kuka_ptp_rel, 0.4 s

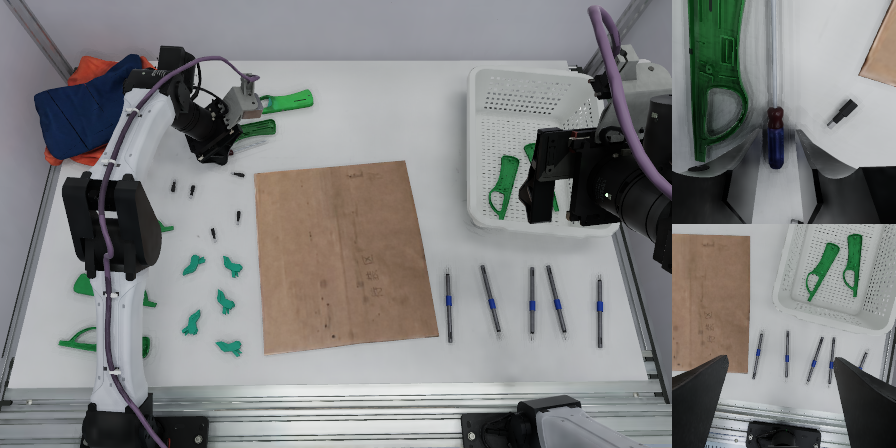R joints 7 73 103 -74 1 0, 276 -272 360, 71 7 -70, 10 -99 0, 90. L joints -4 149 136 -64 26 61, 533 231 17, 16 -45 -88, -93 -37 2, 23. Camera 10 10 870, 39 -2 -92, -1 -100 1

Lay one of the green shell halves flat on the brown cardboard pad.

L: PTP_REL {A1 -0.05, A2 0.47, A3 6.92, A4 -6.12, A5 -0.03, A6 0.51}
L: GRIP(22.6)
